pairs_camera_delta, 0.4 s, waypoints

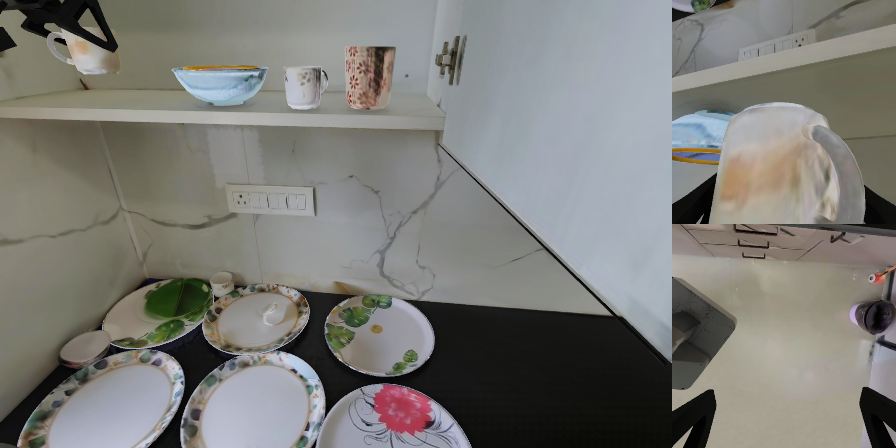R 403 221 69, 20 77 61, 98 -12 -17, 89. L -376 -281 519, 31 37 88, -89 -22 40, 66. Base. Head 45 28. Camera 715, 0 -89 -46

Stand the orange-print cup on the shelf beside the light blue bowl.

R: position x=+0 y=+0 z=+0 grip=-1 | L: position x=+9 y=-10 z=+76 rotation rx=-0.2 ry=+0.1 rz=+0.1 grip=-41 | base forward=+0 left=+0 turn_left=+0.0 | head pan=-0.1 tilt=+0.0
